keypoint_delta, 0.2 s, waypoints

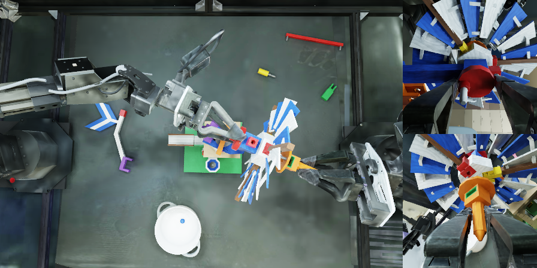R 169 427 -20, -96 15 22, 26 72 65, 13. L 53 424 33, 91 5 -41, 5 -100 0, 42. Camera 694, -2 100 9, 100 2 0

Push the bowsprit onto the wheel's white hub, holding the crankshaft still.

R499500501503510509497492492 L500500500498542500502458499
